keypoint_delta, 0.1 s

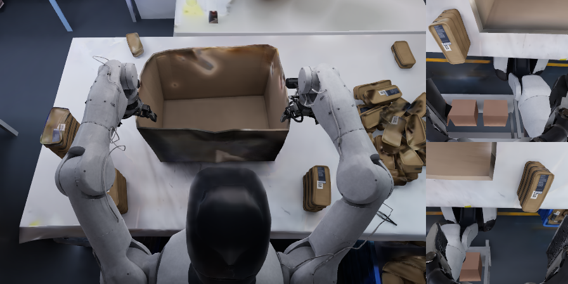R 310 897 523, 3 100 4, 100 -3 3, 120. L -285 905 526, -1 100 -4, 100 1 7, 120. Camera 1351, 0 90 44, 100 0 0

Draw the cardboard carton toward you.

R499497522506503497506497487 L487499517485503503503496498
